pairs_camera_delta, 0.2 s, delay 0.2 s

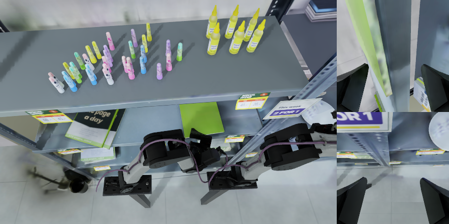R 555 86 761, -2 -43 90, 100 -6 0, 87. L 124 128 1012, 20 -52 83, -4 84 53, 86. Camera 931, -1 -50 -87

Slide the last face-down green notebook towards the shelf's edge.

R: position x=+0 y=+0 z=+0 rotation rx=+0.0 ry=+0.0 rz=+0.0 | L: position x=-19 y=-3 z=+8 rotation rx=+3.2 ry=-4.4 rz=-1.8 grip=+1
